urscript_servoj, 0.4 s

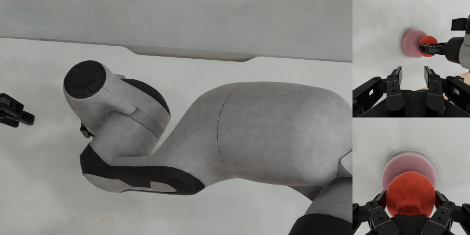R joints -1 25 48 -124 -28 138 21, 382 154 113, 0 -1 -100, 0 -100 1, 75. L joints 29 -20 -1 -144 -28 107 -4, 362 327 276, 0 -50 -87, -1 -87 50, 38. Camera 146 -3 951, 34 3 -94, 8 -100 0
servoj([-0.0129, 0.4386, 0.8362, -2.1724, -0.4949, 2.4037, 0.3649]) # right
rq_move(31) # right
servoj([0.5037, -0.3491, -0.0137, -2.5158, -0.4825, 1.8662, -0.0765]) # left
rq_move(140) # left

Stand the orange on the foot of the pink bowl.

servoj([-0.0070, 0.4508, 0.8290, -2.1673, -0.5010, 2.4177, 0.3755]) # right
rq_move(136) # right
rq_move(139) # left
